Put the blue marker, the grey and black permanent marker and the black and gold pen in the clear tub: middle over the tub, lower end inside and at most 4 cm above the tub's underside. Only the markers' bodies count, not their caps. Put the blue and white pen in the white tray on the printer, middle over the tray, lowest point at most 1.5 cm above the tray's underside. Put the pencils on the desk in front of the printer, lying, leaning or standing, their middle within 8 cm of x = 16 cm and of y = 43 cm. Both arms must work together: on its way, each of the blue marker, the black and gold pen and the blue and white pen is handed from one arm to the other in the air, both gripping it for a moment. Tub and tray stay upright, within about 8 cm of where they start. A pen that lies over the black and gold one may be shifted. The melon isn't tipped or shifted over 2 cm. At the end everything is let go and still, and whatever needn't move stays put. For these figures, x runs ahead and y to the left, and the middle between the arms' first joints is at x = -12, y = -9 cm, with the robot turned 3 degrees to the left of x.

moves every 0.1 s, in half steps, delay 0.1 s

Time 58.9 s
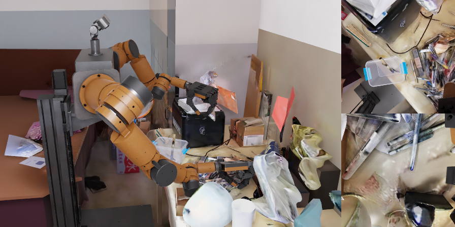C520 R593734634513598487409517537006e484670575 L552666713486598484598516514030e473662801

R486498500 L500500500500500500505
R471496502 L500500500500500500505
R457492504 Le519486523
R447486505 Le525482527
R446468513501496496500
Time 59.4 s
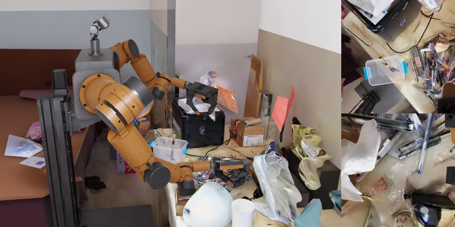C520 R588732635514598487409518537006e478671574 L552667713486598483598517514035e475661803

R451450520501494492500
R447438533504492486500
R444430545506490483500 Le521482523
R439430563509484475500 Le527476528
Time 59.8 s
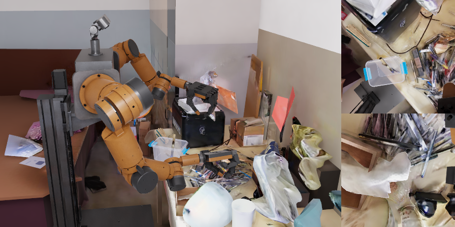C520 R575720641522597490409525533006e465673572 L552667713486598484598516514035e477660804

R438434577512478469500
R439436581512478467500
R439436583512478467500
R440442585512476469500e527502510 L499510492e513488512
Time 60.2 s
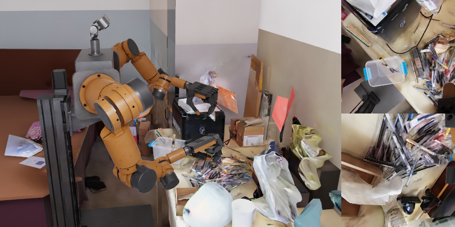C520 R561704657545589504413543523006e462674570 L552666713486598484598516514035e480657807

R443448583512478469500e533498523 L496522481e509490505
R452456576510480473500 L495530477502502500500
R459466567509482479500 L490536470
R471476549506488485500 L491530473
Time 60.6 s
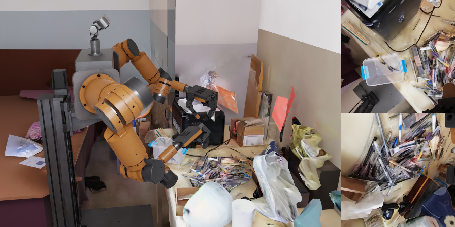C520 R550693675561576521421560514006e467674575 L551672709486598485598516514035e480657807

R481484534503492490500 L493524477
R490492515501494496500 L495514489
R497498504 L498504498e505496507
Le507494507
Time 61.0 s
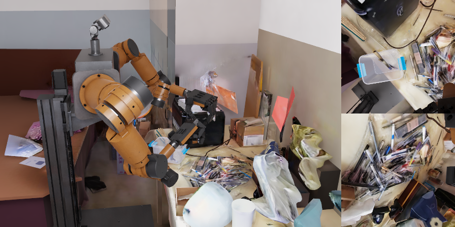C520 R546690681564572526424564511006e469672579 L550676705485598484598517514035e478659803

hold
hold
hold
L498504498
L499510496498498500500
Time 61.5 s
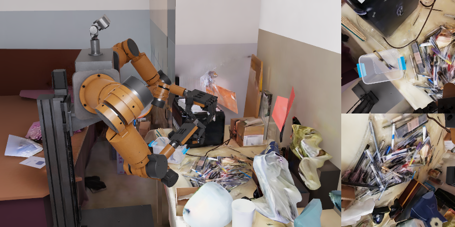C520 R546690681564572526424564510006e469672579 L550676705486598484598517514035e478658804

L497518494498496498500
L493524493498496498500
L493528489
L496532487
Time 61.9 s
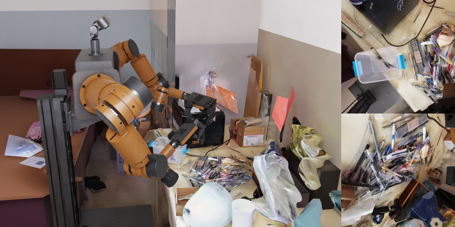C520 R546690681564572526424564510006e469672579 L549680704487598483597516516035e474661802

L497524492
L497518494
L499510496
hold
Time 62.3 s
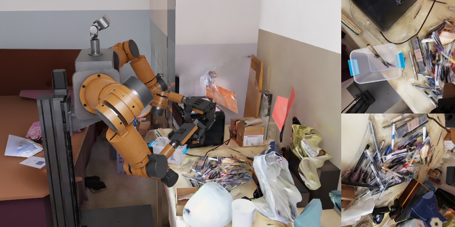C520 R546690681564572526424564510006e469672579 L549685702487598483597516516035e471663800

hold
hold
L500496500500498500493
L500494502500498500493
L498496502500500500487
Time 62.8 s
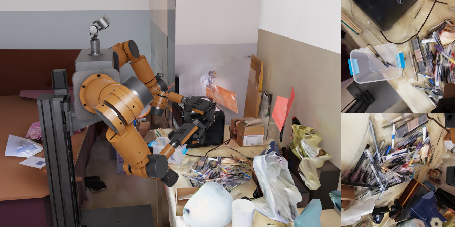C520 R546690681564572526424564510006e469672579 L549685702487598483597516517028e471663800

L498498502500500500493
L500498500500500500492
L500500500500500500489
L500500500500500500496
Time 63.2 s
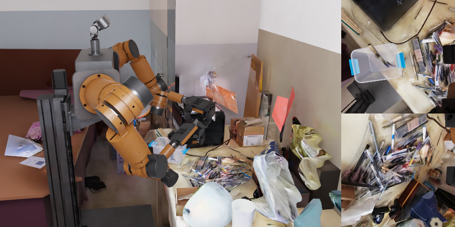C520 R546690681564572526424564510006e469672579 L548684702487598483597516517003e471663800

hold
hold
hold
hold
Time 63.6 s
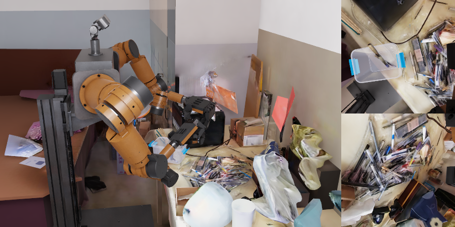C520 R546690681564572526424564510006e469672579 L548684702487598483597516517000e471663800

hold
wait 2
R500500500500500500525
R500500500500500500525
R500500500500500500506
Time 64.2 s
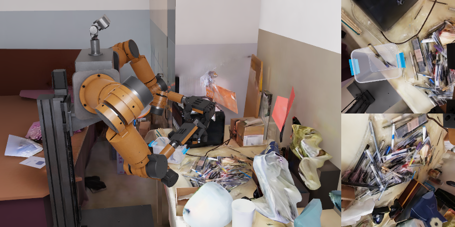C520 R546690681564572526424564510028e469672579 L548684702487598483597516517000e471663800

hold
hold
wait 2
R500500498
hold
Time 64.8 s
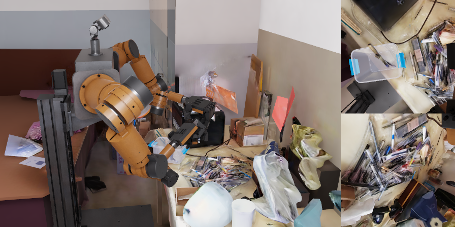C520 R546690681564572526424564510031e469672579 L548684702487598483597516517000e471663800

R497500490
R494500483
R489502472
R487502462
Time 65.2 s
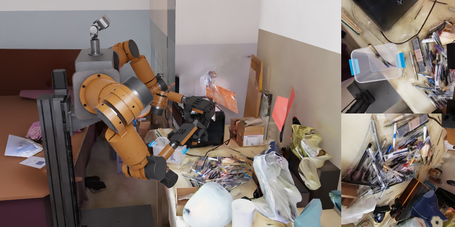C520 R545690678564572526424564510031e468674575 L548684702487598483597516517000e471663800

R487504460
R487504462
R493502479
R499502496
